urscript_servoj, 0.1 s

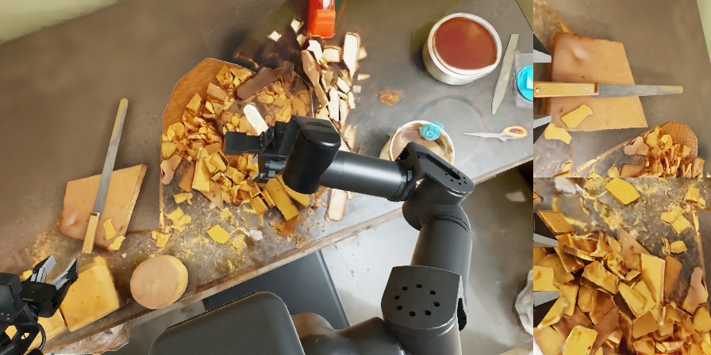R joints -34 -42 50 -123 -7 82 58, 370 -122 120, -1 38 -93, 93 -33 -14, 43. L joints 34 23 35 -136 -1 51 -59, 314 392 157, 62 -34 -71, -48 -88 0, 50. Camera 206 -83 1017, 15 -6 -99, -36 -93 0
servoj([-0.5913, -0.7401, 0.8784, -2.1451, -0.1175, 1.4265, 1.0047]) # right
rq_move(152) # right
servoj([0.5978, 0.4058, 0.6116, -2.3689, -0.0228, 0.8960, -1.0294]) # left
rq_move(137) # left

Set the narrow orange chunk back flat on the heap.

servoj([-0.4704, -0.6634, 0.7434, -2.1808, -0.1539, 1.5578, 0.8907]) # right
rq_move(179) # right
rq_move(135) # left
